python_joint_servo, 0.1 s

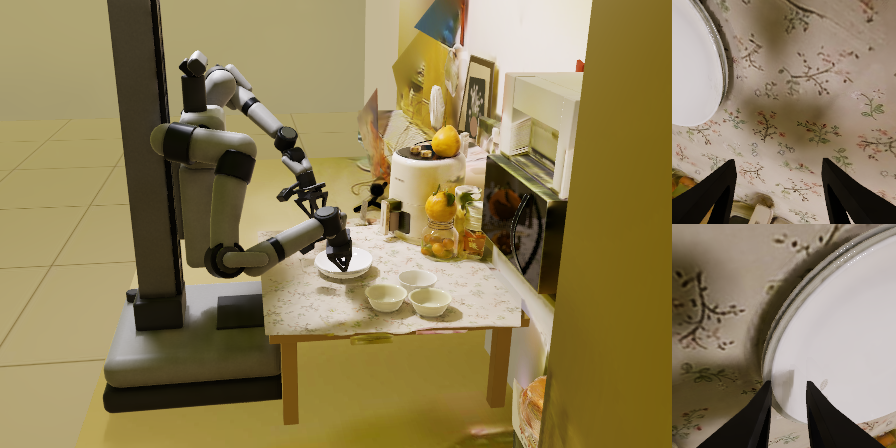R joints 10 31 -14 -132 -65 -52 -86, 370 -53 53, 23 24 -94, 15 95 28, 22. L joints -54 85 -80 -130 -44 -10 -37, 319 186 125, 25 -23 -94, -48 81 -32, 53. Camera 104 -1805 825, 13 93 -34, 99 -14 0
right.servo_j([0.172, 0.544, -0.236, -2.309, -1.137, -0.915, -1.499])
right.gripper.move(0.022)
left.servo_j([-0.937, 1.484, -1.393, -2.271, -0.770, -0.167, -0.646])
left.gripper.move(0.053)

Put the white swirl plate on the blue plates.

right.servo_j([0.173, 0.592, -0.187, -2.351, -1.057, -0.907, -1.516])
right.gripper.move(0.023)
left.gripper.move(0.054)
